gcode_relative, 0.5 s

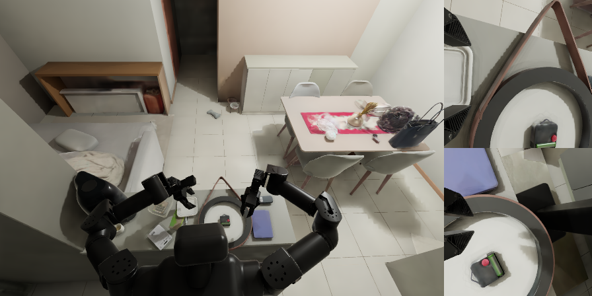R 327 -219 119, -33 17 -93, 39 92 3, 19. L 437 73 70, 4 -46 -88, -99 -13 3, 79. Camera -75 -50 1149, 65 -4 -76, -4 -100 2

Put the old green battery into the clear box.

T1 G91 G1 X2.5 Y-35.8 Z17.1 A0.0 B3.7 C-14.2 S18.5
T2 G91 G1 X63.9 Y86.9 Z-8.3 A15.4 B1.5 C2.0 S77.9
